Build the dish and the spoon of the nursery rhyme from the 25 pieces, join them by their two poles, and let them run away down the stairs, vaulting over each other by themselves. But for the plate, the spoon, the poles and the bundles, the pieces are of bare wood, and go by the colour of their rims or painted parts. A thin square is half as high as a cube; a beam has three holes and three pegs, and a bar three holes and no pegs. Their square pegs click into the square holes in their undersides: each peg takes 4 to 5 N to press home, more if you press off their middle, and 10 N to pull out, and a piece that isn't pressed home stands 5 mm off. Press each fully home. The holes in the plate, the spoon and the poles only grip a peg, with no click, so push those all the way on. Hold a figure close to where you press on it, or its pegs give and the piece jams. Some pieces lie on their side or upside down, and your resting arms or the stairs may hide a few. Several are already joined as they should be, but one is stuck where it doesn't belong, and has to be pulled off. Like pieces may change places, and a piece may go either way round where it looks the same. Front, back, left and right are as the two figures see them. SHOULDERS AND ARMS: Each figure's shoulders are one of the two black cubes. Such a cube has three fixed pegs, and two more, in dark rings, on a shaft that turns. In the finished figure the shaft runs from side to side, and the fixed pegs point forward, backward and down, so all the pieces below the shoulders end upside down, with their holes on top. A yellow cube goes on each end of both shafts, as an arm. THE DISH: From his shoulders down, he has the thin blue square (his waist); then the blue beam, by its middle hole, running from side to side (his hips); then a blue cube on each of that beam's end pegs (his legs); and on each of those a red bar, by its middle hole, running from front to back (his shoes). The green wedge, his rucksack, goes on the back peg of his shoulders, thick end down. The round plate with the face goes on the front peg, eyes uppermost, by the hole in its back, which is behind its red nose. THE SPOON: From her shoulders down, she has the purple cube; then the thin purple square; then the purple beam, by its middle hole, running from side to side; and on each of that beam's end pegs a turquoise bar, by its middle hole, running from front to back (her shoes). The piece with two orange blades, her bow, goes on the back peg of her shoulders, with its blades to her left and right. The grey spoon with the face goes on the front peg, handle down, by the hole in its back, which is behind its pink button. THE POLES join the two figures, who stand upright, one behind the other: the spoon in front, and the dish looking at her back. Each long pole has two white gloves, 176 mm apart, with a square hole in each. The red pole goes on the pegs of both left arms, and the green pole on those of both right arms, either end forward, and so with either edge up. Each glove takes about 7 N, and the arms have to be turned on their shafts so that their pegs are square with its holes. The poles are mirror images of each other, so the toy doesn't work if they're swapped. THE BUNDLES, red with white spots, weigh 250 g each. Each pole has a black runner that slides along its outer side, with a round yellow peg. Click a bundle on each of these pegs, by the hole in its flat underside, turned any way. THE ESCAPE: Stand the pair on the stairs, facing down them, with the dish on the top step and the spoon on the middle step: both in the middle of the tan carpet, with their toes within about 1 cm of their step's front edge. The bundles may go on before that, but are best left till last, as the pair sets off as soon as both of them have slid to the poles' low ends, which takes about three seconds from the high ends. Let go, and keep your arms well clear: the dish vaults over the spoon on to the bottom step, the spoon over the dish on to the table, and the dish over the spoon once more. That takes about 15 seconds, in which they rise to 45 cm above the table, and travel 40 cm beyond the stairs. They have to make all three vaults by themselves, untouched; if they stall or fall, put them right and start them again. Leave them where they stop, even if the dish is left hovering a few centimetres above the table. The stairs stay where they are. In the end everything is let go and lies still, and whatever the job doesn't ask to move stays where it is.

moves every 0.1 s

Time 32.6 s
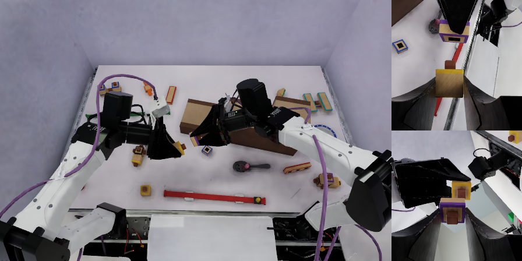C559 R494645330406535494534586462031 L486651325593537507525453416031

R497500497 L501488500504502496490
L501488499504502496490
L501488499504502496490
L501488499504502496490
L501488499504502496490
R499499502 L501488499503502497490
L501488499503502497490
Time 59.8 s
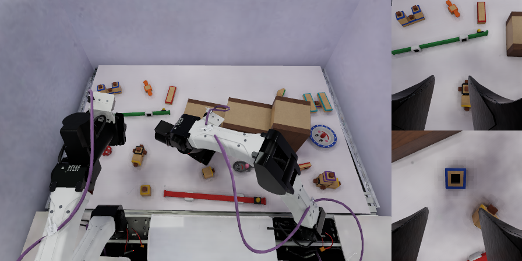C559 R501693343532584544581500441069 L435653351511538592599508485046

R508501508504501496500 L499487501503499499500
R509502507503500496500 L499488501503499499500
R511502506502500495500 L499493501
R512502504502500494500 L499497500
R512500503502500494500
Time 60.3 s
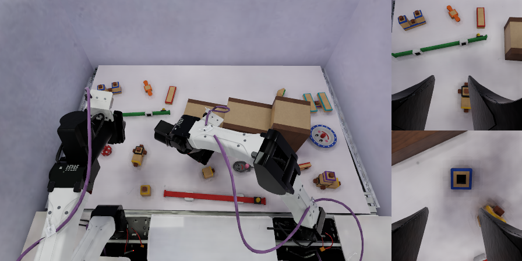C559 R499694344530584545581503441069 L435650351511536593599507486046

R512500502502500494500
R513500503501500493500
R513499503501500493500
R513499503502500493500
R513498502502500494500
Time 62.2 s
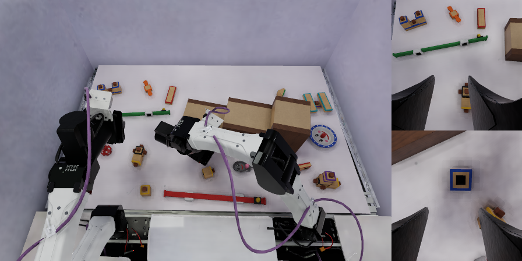C559 R500695344530584545581503441069 L435650351510536593599507486046

R516500506502500494500
R515499506502499494500
R515499506502499494500
R516502509502499494500
R518505512502499494500
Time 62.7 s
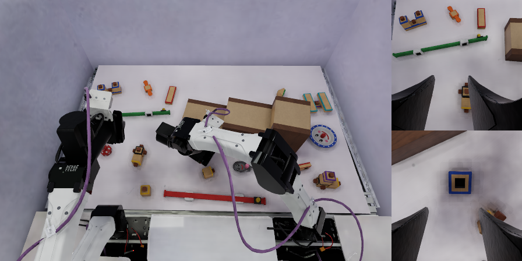C559 R500697344531584545581502441069 L435650351510536593599507486046

R518504512502500494500
R518504512502500495500
R516502512502499495500
R516504510502499495500
R515501509502499495500
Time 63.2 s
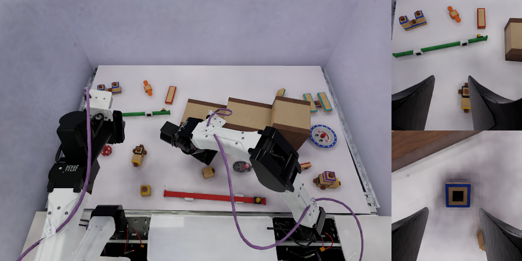C559 R503701347531584545580502441069 L435650351510536593599507486046

R514500509502499495500
R514500509502499495500
R515500508502499494500
R516501508501499494500
R516500508501499494500
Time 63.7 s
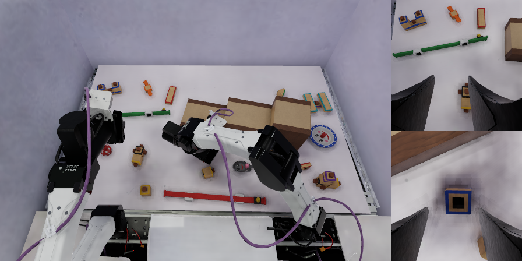C559 R504703348531584545581502441069 L435650351510536593599507486046

R515499507501499494500
R515498505501500494500
R514497504501500494500
R514497503501500494500
R514497503501500494500
R514497503501500494500
R514497503501500494500
R514497503501500494500
R513497503501500494500
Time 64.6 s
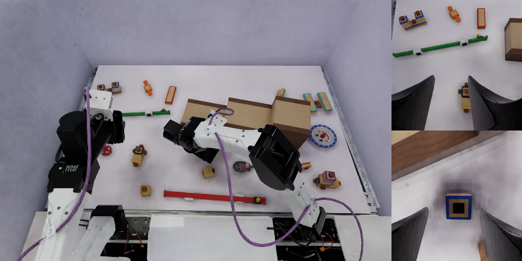C559 R505703349532583546581502441069 L435650351510536593599507486046

R510498502501499495500
R508498500500499496500
R506498498500499497500
R505498498
R505498498
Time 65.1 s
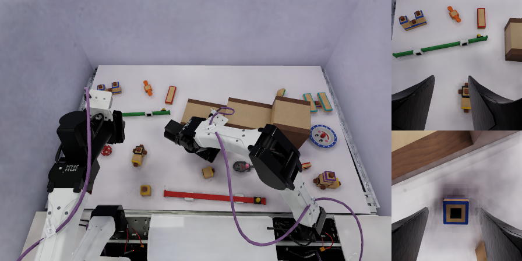C559 R506703350533582547581501441069 L435650351510536593599507486046

R504497498
R503497498
R503497498
R502497499
R502497499
R502497499
R502496499
R502496499
R502497499
R502496499
R503496499
R503496499
R503496499
R503496499
R503496499
R503496499
R502496499
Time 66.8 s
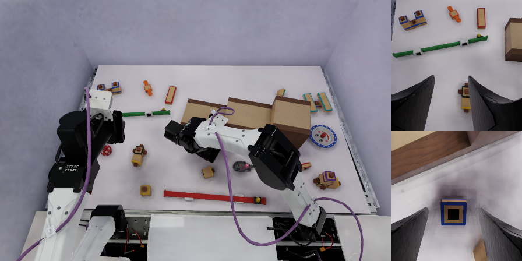C559 R507704350534581547581499442069 L435650351510536593599507486046

R502496499
R501497500
R500497500
R499496500
R499496501
R499496501
R498496501
R498496501
R499496501
R499496501
R499496501
R499496501
R499496501
R498496501
R498496501
R498496501
R498496501
R498495501
R498495501
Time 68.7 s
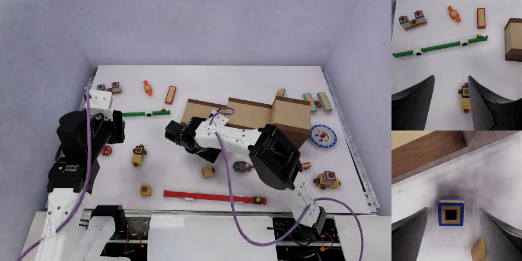C559 R508703350535581546581498442069 L435650351510536593599507486046

R498496501
R498497501
R498497501
R498497501
R498497501
R498497501
R498498501
R498498501
R498498501
R498499501
R498499501
R498499501
R498498501
R498499501
R498499501
R498499501
R498499501
R498499501
R498499501
R498499501500500501460
R498499501500500501460
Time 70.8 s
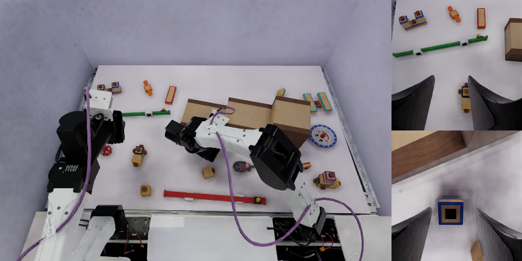C559 R508703350535581546581498442045 L435650351510536593599507486046

R498499501500500501460
R498499501500500501468
R498499501500500501469
R498499501500500501470
R498499501500500501470
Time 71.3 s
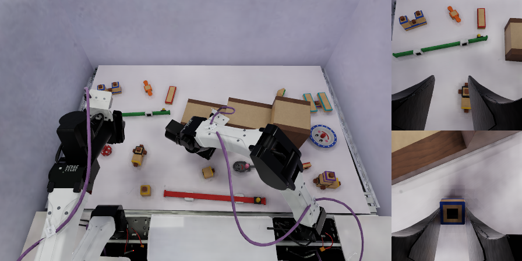C559 R508703350535581547581499441030 L435650351510536593599507486046

R498499500
hold
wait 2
R499497499 L504499500500500498509
R499494499 L509497500501500496509
R499486499 L518493500501499491507
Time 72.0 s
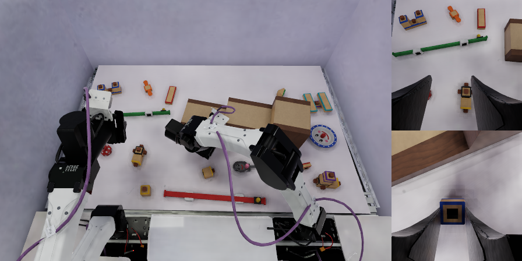C559 R507702350534581547581500441030 L436650351510536593599506487054

R500478498498500501490 L525489500502498488500
R502468495495502506490 L532482500503497482500
R504460492491503511490 L534476500505495479500
R506461488487504516490 L533471500506493476500
R505463485485504519490 L531468501508491475500
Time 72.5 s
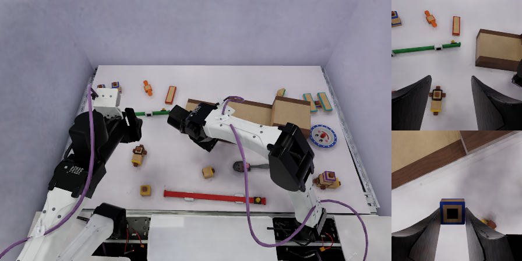C559 R507687351525586544578508439030 L450644349519531593598486485055

R503470482484502520490 L525463504510490474500
R500477478483501520490 L521459506512489474500
R499481476483500520490 L516456508514489473500
R499485474482499519490 L515453508516490473500
R498485474482498520490 L516455507516492473500
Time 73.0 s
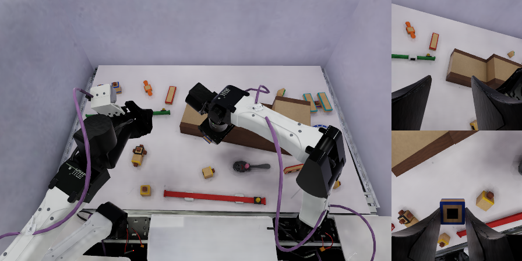C559 R509672347502594533572522434030 L459633349518516597591461489055

R497483474482498521490 L517456505516494473500
R496481473483497522490 L520461501515497474500
R494479473483497522490 L522466498513499474500
R493478473484496523490 L527477493510504475500
R491477473484496524490 L531488489508507476500
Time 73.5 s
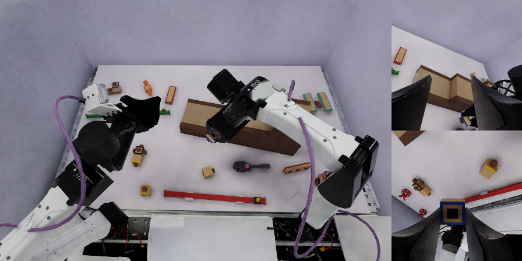C559 R510660340476595521565532431030 L468619347521496598575437481055

R493478473483496523490 L534500483505511478500
R491476474484495524490 L537505478504514479500
R491475475484495524490 L537507474502516481500
R492475474484495524490 L535507471502517482500
R491483479487495519490 L525505479501512487500
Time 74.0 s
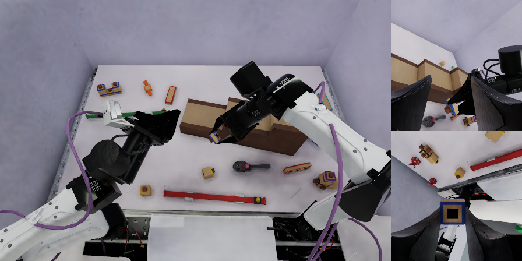C559 R511648333453588510557539427030 L482622338538488592555424467055

R492482480487495519490 L524510478500512488500
R493481481487495520490 L525513475499514489500
R493486485488496518490 L521514477499512491500
R494482484487496520490 L524517474498515492500
R494477482487496521490 L524516471498516492500
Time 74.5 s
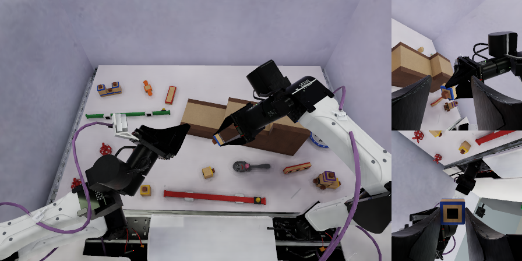C559 R513641327438578502551542425030 L489624329550483585540417461055

R493482485488496519490 L521516475498514493500
R494484488489496517490 L522517472498515494500
R493487490490496515490 L520515475498514495500
R493490492490496513490 L519515474498515495500
R492493494491496511490 L517514477498513496500
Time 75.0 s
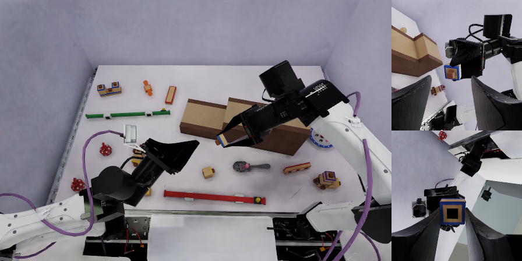C559 R514634323427569497546545423030 L495628320561482577527413458055

R492494495492497510490 L516512481499512496500
R492496496492497509490 L516511484499511497500
R493498497493497508490 L516511485499511498500
R493498498493497508490 L516513486499510499500
R493499499493498507490 L515514487499510500500
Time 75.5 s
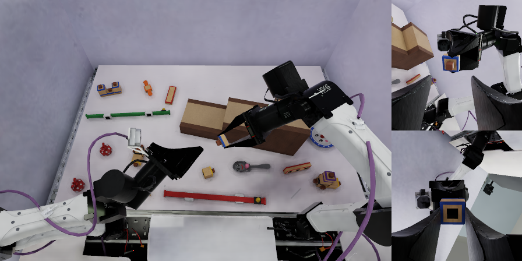C559 R514632322424565495544545422030 L499628316566480572519411458055

R492500500494498507490 L515513491499508501500
R492501500494498506490 L514511495500506501500
R492502501495497506490 L514510498500505501500
R492502501495497505490 L512508497500505501500
R492502501495497505490 L508506496500505501500
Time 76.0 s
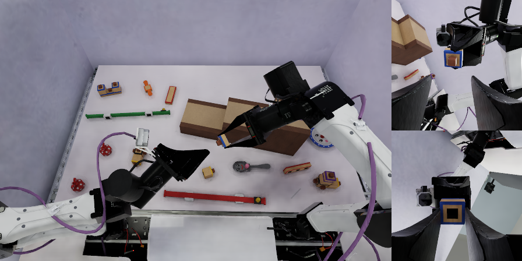C559 R514632321423564495543545422030 L502630316569481570518411458055

R492503501495498505490 L505504496501504500500
R492503501495498505490 L503503496501503500500
R492503501495497505490 L503504496501503500500
R492502501495497505490 L503504496501503500500
R492502501495497505490 L503505496501503501500
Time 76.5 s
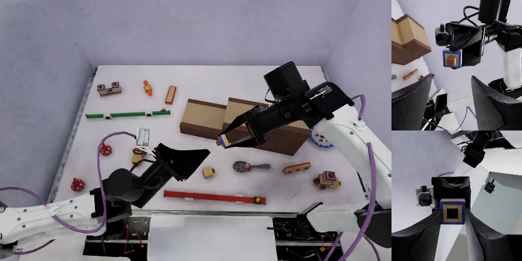C559 R514632321423564495543545422030 L502630316569481569518411458055

R492502501495498505490 L503505496501503501500
R492502501495498505490 L504506496501503501500
R492502501495498505490 L503505496501503501500
R492502501495497505490 L503506496501503501500
R492503501495497504490 L503506496500503501500
R493503501495498504490 L503506496500503501500
R493503502495498503490 L503506497500503501500
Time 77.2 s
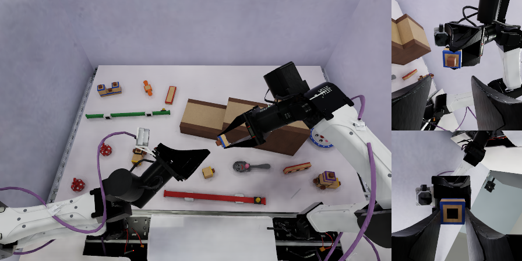C559 R514631321423563494543546422030 L502630316569481569517411458055

R493503502495498503490 L504506497501503501500
R494503502496498503490 L504506497501503501500
R494503502496498503490 L504506496501503501500
R494503502496498503490 L504506496501503501500
R494503502495498503490 L504507496500503502500
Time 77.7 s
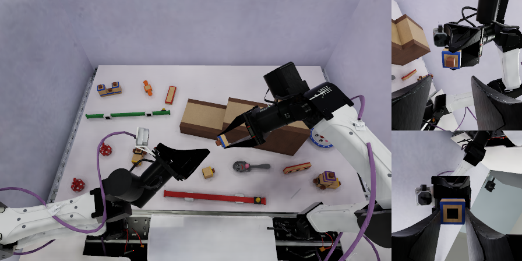C559 R514631321422563494543546422030 L502630316569480569517411458055

R494503502495498503490 L504507496500503502500
R494504502496498502490 L504507496500503502500
R495504502496499502490 L504507496500503502500
R495504502497499502490 L504507496500503502500
R495504502497499501490 L503507497500502502500
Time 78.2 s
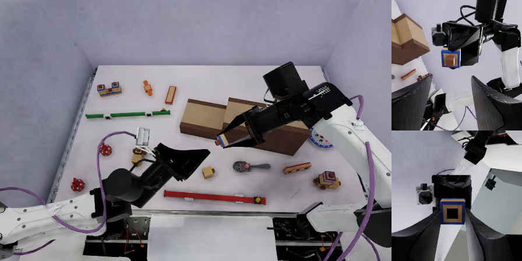C559 R514631321422562493543545422030 L503629315570480568516411457055

R495504502497499501490 L503507497
R495503502497499501490 L502507498
R495503502497499501490 L502507499
R495503502497499501490 L501507500
R495503501497499501490 L501507499
R496503502497499501490 L502507499
R496503501497499501490 L502507499
R496502501497499501490 L501507500
